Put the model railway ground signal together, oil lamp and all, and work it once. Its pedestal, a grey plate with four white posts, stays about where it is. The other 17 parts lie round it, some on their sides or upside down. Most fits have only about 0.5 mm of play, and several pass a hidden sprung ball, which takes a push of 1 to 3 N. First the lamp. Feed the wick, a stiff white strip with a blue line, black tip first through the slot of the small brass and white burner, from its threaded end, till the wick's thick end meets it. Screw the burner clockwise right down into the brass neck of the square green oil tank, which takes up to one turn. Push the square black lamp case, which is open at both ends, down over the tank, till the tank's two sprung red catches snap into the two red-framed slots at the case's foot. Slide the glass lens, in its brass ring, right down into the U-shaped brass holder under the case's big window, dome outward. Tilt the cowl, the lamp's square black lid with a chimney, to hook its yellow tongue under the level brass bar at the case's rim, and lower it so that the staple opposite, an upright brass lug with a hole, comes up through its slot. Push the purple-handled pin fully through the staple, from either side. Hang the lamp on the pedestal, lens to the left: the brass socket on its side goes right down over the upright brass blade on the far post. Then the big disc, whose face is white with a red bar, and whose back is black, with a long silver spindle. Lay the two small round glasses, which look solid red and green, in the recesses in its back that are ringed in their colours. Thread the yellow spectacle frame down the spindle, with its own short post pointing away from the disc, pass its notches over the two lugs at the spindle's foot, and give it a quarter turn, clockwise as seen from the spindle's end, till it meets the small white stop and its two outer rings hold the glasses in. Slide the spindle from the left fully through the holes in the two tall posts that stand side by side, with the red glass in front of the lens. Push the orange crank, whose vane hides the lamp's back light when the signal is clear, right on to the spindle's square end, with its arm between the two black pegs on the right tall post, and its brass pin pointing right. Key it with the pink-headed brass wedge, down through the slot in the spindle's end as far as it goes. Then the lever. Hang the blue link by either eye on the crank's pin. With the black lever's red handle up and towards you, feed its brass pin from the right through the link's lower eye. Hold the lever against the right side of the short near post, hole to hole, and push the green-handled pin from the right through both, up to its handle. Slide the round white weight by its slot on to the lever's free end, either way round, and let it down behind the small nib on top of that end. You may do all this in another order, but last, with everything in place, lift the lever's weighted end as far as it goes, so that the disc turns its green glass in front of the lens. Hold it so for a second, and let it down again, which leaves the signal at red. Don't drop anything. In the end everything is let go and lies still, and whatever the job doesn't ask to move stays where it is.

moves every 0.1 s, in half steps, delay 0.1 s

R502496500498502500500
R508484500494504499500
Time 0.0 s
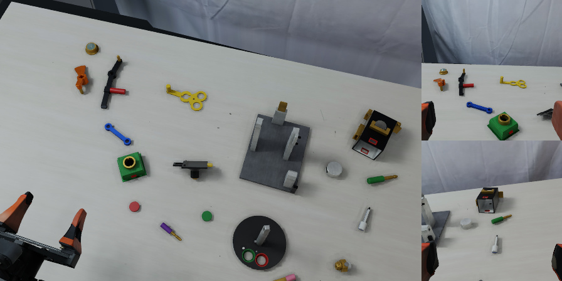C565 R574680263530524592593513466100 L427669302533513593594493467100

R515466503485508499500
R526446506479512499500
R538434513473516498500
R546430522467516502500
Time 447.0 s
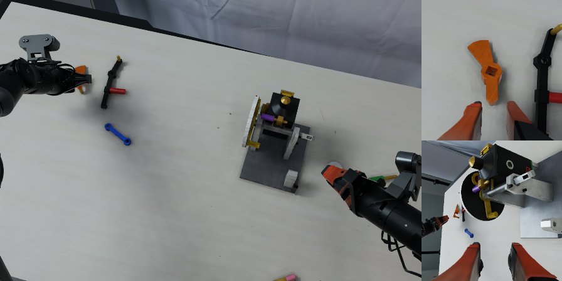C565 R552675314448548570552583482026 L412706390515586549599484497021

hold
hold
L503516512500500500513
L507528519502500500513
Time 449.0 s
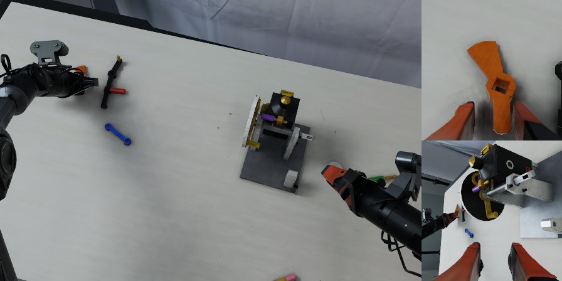C565 R552675314448548570552583482026 L412717395514586549599485498032

L508492506
L505496503
hold
hold
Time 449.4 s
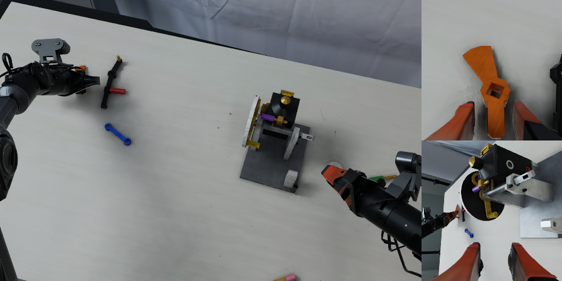C565 R552675314448548570552583482026 L413716396514586550599485497032

L500498500500500500467
L500498500500500498467
L500498500500500498482
L500500500500500500488
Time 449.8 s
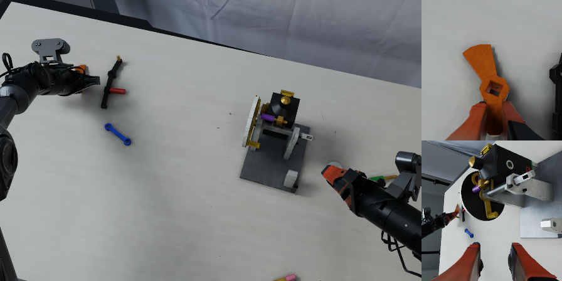C565 R552675314448548570552583482026 L413716396515585550599485497013

L498500500500500500488
L498500500500500500488
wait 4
R488522501496498491500 L500486500
R478542503492496483500 L502474500
R468566506489492472500 L504460499
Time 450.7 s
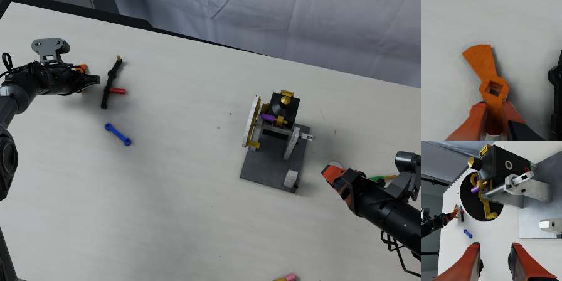C565 R551677314450551570556580481026 L413715396515586549599484497013

R464582505487490462500 L505448497
R474570502489492470500 L503452497
R477568499490492467500 L525448492501500496490
R475572498491490463500 L546444487501500494490
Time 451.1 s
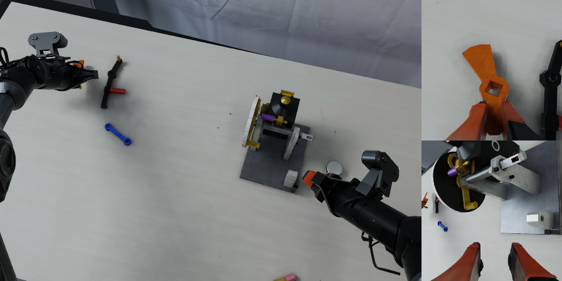C565 R546688315457563564570569480026 L415709396516586549599483498013

R475572498494488458500 L569448479498498490490
R475568498494488458500 L580454472497498486490
R483556498496490466500 L570466473497498488490
R485548497498490467500 L570478467495498489490
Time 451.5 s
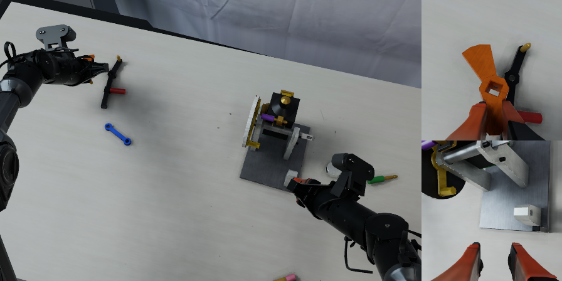C565 R542696314465571561582554483026 L425703394520585549597478499013

R487544497499490469500 L573482462494496485490
R487542497500490467500 L581482460494494483490
R493532498500492475500 L557484472495496489490
R491530498501492477500 L556484470495496489490
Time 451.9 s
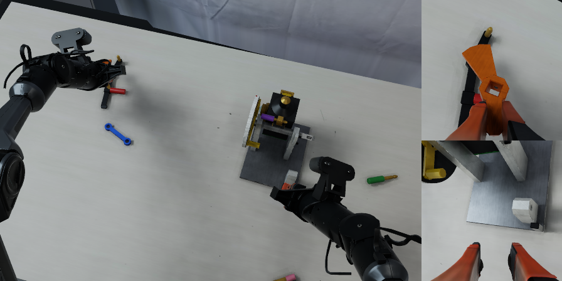C565 R539702314473576560590542488026 L437702388525585547596471502013

R489530497502490475500 L563486464495496487490
R487532497503488468500 L574486455494494485490
R491526498503490477500 L556488466497496488490
R492522500505492476500 L556488466497496488490
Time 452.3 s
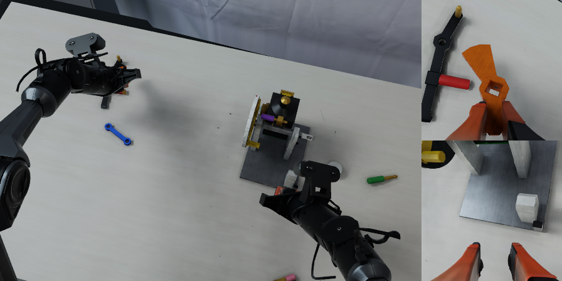C565 R537705313479577560595530494026 L448701382530585544594465505013

R489522498506492476500 L560488461497496488490
R485522499507490471500 L567488455494492485490
R490518500505492478500 L554488466497494488490
R490516500505492480500 L553488463497494488490
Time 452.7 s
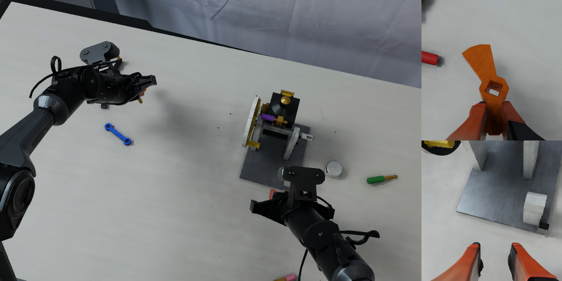C565 R535708313485577562598520500026 L456701376533585542591460508013

R487514499507490478500 L555490456495494487490
R485516499508488473500 L561490448494494485490
R489514498507490478500 L546490462495496489490
R488510501509490477500 L545492458495496489490
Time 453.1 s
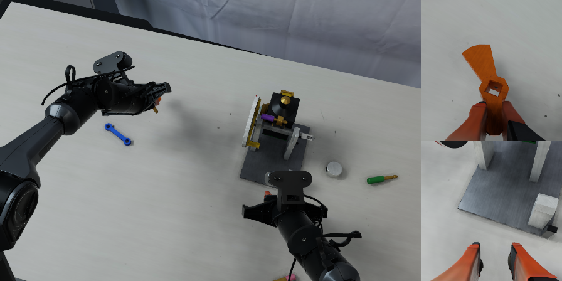C565 R533709313490576565600509505026 L466702368538584539588455512013

R484508500510488475500 L550492451495494489490
R480506501512486472500 L558492441493492487490
R486506501509490479500 L545492456495494489490
R486504501510490481500 L543492455493494489490
